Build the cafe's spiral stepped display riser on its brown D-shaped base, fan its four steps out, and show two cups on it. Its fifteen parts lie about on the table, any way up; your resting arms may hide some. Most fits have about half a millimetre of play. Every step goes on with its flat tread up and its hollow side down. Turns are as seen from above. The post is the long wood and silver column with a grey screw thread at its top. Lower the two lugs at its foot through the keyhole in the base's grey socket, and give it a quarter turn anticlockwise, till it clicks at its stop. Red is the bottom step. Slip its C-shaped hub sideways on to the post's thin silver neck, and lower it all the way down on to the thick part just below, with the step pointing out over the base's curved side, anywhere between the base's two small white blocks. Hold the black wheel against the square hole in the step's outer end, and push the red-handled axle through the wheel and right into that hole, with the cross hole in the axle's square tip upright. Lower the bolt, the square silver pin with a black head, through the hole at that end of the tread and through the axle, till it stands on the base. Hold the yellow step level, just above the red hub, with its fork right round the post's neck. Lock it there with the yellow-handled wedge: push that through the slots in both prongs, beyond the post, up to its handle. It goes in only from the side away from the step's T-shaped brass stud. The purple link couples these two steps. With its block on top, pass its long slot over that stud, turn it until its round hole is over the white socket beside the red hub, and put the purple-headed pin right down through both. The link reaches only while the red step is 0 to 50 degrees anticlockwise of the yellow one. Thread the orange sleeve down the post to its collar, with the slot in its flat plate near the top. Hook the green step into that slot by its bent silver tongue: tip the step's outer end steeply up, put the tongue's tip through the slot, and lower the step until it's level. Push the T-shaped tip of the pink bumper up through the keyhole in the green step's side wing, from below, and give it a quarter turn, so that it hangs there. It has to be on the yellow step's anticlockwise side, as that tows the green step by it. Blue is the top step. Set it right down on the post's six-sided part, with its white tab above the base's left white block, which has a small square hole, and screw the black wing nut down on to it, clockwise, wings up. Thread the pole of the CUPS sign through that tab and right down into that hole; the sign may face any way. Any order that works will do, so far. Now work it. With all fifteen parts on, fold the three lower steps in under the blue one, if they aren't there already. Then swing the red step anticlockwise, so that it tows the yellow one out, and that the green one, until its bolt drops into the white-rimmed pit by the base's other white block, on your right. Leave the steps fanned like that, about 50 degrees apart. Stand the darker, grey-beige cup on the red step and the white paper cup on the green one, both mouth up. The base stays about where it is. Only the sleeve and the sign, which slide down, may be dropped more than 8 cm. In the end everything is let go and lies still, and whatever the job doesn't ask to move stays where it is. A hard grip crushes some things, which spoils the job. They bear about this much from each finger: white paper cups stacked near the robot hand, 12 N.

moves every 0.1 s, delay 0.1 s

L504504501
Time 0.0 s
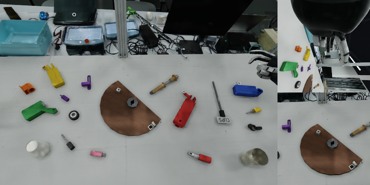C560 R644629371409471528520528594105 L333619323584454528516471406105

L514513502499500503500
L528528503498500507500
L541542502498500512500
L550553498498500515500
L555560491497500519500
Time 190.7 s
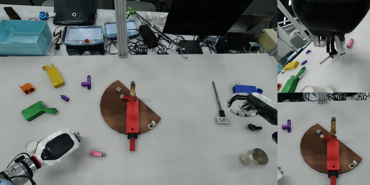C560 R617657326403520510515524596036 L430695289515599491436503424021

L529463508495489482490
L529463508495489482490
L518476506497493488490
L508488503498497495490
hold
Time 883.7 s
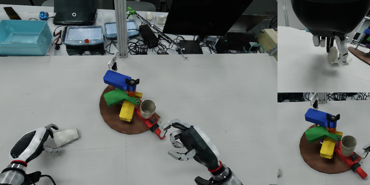C560 R534628280419443483481498598066 L409700295572561533543500410092

L500500498500500500482
L500500498500500500481
L500500499500501500491
hold
hold
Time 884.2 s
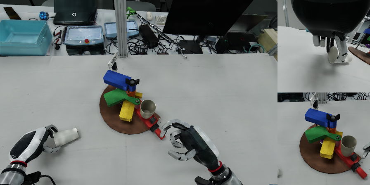C560 R534628280419443483481498598066 L409700295572561533542500409070

hold
hold
hold
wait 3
L500500500500500500509
L500500500500500500509
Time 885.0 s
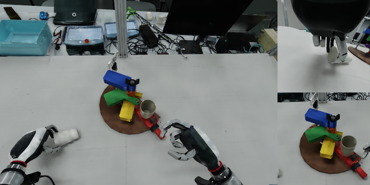C560 R534628280419443483481498598066 L409700295572561533542500409070

hold
hold
hold
L500500500500500500493
L500500500500500500493
hold
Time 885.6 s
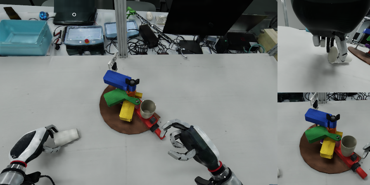C560 R534628280419443483481498598066 L409700295572561533542500409070

hold
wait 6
L500490500
L500480500
L500472500
L499472500
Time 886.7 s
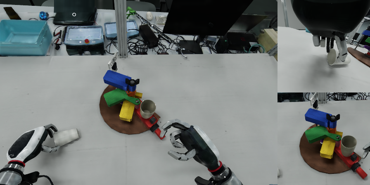C560 R534628280419443483481498598066 L410696294572561533542499409070

L499482500
L499492500
hold
hold
L500503500501500500524
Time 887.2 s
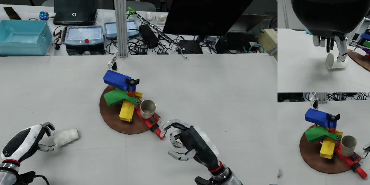C560 R534628280419443483481498598066 L409690294572561533542499409070

L500505500501500500524
L500509500500500500513
L500510500500500500505
L501510500
L501508500
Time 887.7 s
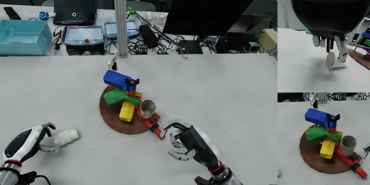C560 R534628280419443483481498598066 L409693295572561533542500409081

L502507499
L501507499
L501506500
L501506500
L501506500
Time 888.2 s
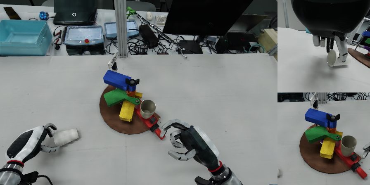C560 R534628280419443483481498598066 L409696295572561534542500409081

L501505500
L500504500
L500504500
L500504499
L500504500
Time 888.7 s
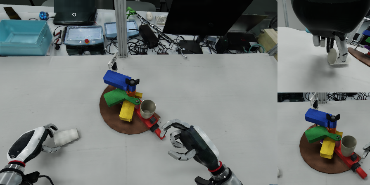C560 R534628280419443483481498598066 L409698295572561534542500409081

L501503500
L501503500
L501503500
L500503500
L500503500
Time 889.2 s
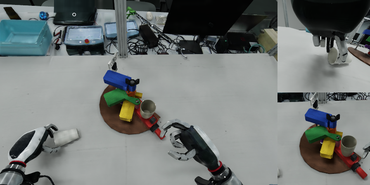C560 R534628280419443483481498598066 L409699295572561534542500409081

L500503500
L500503500
L500503500
L501503500
L501503500
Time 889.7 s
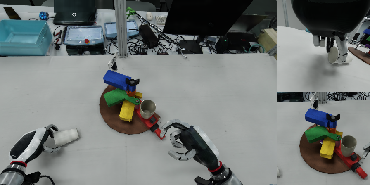C560 R534628280419443483481498598066 L409700295572561534542500409081

L501502500500500500490
L500501500500500500490
hold
hold
hold
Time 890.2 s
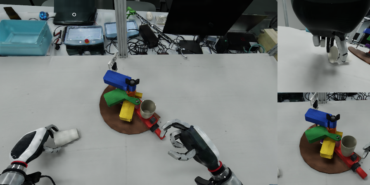C560 R534628280419443483481498598066 L409701295572561534542500409080

hold
hold
L500500500500500500490
L500500500500500500490
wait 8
L500492500
L500485500
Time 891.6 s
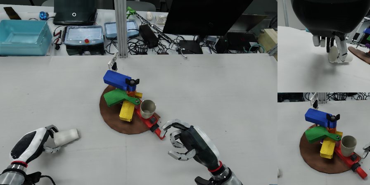C560 R534628280419443483481498598066 L409701295572561534542500409070

L500478499
L500479500
L500486500
L501494500
hold
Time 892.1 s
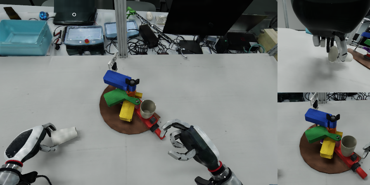C560 R534628280419443483481498598066 L409694295572561534542500409070

hold
L500498500498501502500
L500497500496502503500
L500493501493504506500
L501491502492506507500
L502485504490509508500
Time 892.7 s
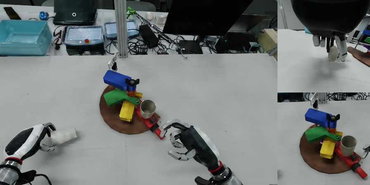C560 R534628280419443483481498598066 L409692295570566528539497408070

L501482505489511509500
L502477506489513509500
L503477506490515509500
L504475506491517508500
L505475507492517507500
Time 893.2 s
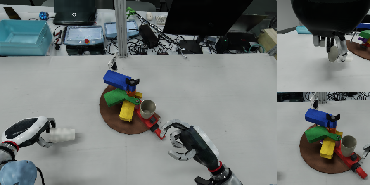C560 R534628280419443483481498598066 L410684297562578503522486403070

L506474507494518506500
L506475508496518506500
L507475507497520506500
L508476508498519505500
L510475508499520504500
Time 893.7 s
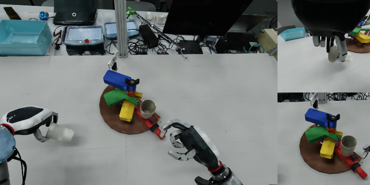C560 R534628280419443483481498598066 L412673300551584480496479402070

L510476508500520504500
L511476508502520504500
L511477508503520504500
L512478508504519503500
L512478508504520503500
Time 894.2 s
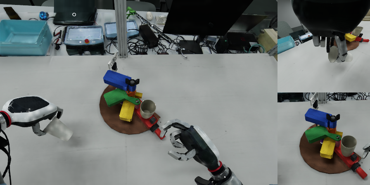C560 R534628280419443483481498598067 L416663303537587467467479408070

L513479508505519503500
L513479508506520503500
L514481508507519503500
L514481508507519503500
L515482509508518502500
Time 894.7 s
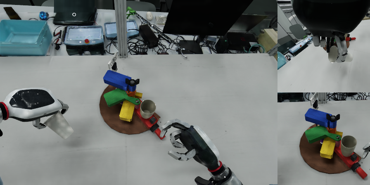C560 R534628280419443483481498598067 L422654306522591466442484420070

L516482509508518502500
L516483509509518502500
L516483508509518503500
L516485509510518502500
L516485509511518502500
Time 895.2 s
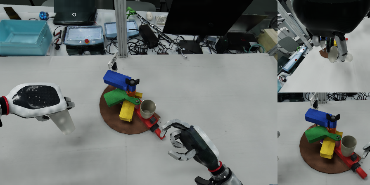C560 R534628280419443483481498598067 L429647310509596473422490438070

L517486509512517501500
L516486508512517502500
L517486509512516502500
L517487509512516502500
L516490509511514501500
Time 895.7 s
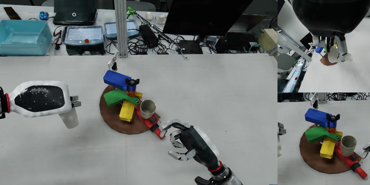C560 R534628280419443483481498598067 L436641314501599490409497459070

L515491508510513501500
L511494506509510501500
L511494506509510501500
L512494507510511501500
L512494506508511501500
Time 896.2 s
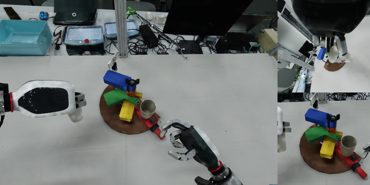C560 R534628280419443483481498598067 L442637317499600505403501477070

L511495507509510501500
L512495507509510501500
L512495506510509501500
L513496505509510501500
L513496506510510500500
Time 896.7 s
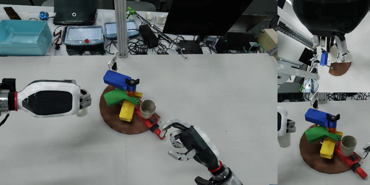C560 R534628280419443483481498598067 L447635320500598519400501493070

L513497506509510500500
L511497507510509501500
L512497507510509501500
L512497507510509501500
L513498507510509500500
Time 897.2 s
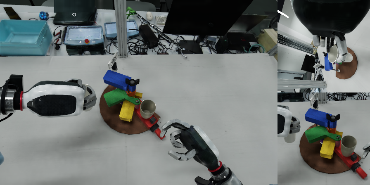C560 R534628280419443483481498598067 L453633323503594534400500508070

L513498507511510501500
L512498507510509500500
L512499507510509501500
L512498508510509500500
L511499508510509501500
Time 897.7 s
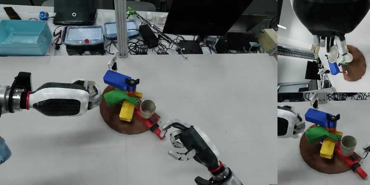C560 R534628280419443483481498598067 L459633326508588547402497522070

L512499507507506500500
L512500508504503500500
L515500509
L516500508502502500500
L516501507
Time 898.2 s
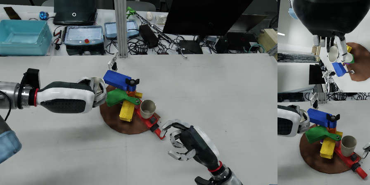C560 R534628280419443483481498598067 L464633330511583554404495528070

L514501507502502500500
L513502506
L511502506
L511502505
L509502505
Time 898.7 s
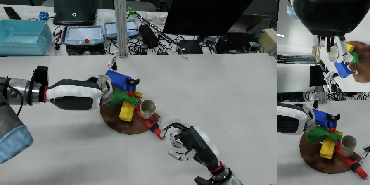C560 R534628280419443483481498598067 L469633333512582555405494530070

L509502504
L509501504
L508501503
L508501503
L506502502
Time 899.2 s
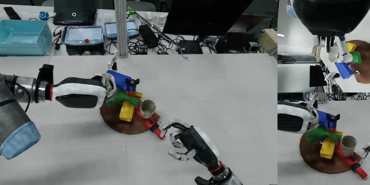C560 R534628280419443483481498598067 L472634335512582555405494530070

L506501502
L505501501
L505501501
L505501501
L505501502
